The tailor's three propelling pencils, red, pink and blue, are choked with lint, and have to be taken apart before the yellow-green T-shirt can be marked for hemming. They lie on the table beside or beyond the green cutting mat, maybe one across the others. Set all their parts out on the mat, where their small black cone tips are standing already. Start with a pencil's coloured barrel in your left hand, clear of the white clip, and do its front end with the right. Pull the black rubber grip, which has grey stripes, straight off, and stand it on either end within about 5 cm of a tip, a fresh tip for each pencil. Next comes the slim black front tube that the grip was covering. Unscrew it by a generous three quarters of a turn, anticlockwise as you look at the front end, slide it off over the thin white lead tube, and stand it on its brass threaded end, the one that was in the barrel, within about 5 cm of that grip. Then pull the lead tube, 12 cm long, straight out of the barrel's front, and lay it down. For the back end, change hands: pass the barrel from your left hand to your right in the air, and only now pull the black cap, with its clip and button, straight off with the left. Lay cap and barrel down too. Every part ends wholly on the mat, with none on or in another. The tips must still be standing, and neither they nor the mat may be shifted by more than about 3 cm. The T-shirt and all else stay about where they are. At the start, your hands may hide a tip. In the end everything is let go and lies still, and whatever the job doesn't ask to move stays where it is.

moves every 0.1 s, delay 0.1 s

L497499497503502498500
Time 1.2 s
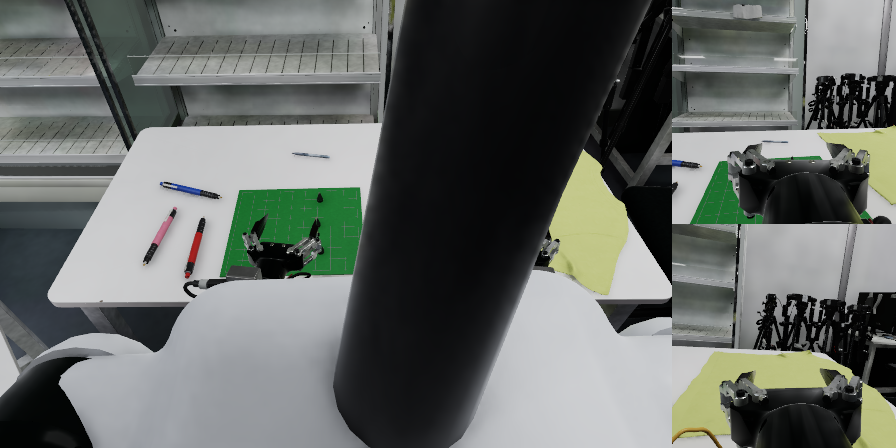C545 R571634391519512597598487483088e569639229 L476637395517510598599496483089e429644238

L494498494506504495500
L477503486509507491493
L464504480511510488493
L444514480503508492482
L435517484496506494486
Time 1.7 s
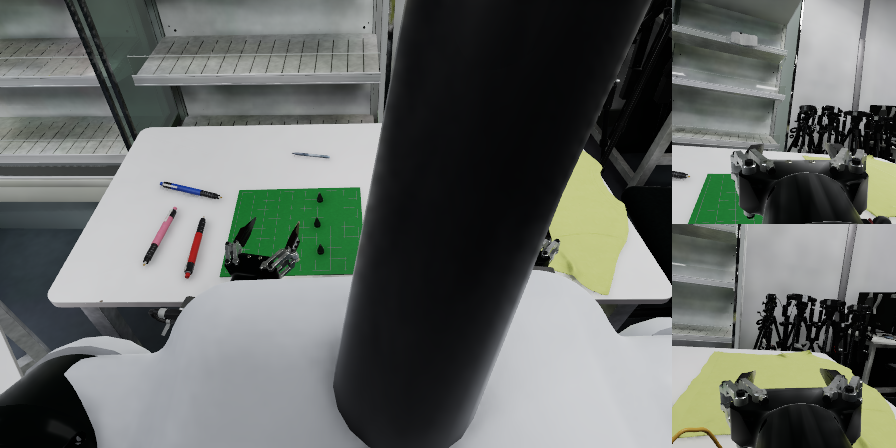C545 R571634391519512597598487483088e569639229 L468635388530491595594484469081e419634231

L433517494487502499479
L433523503478499503486
L444519511475496506482
L452518517473495508489
L463516520473494509485e462488540
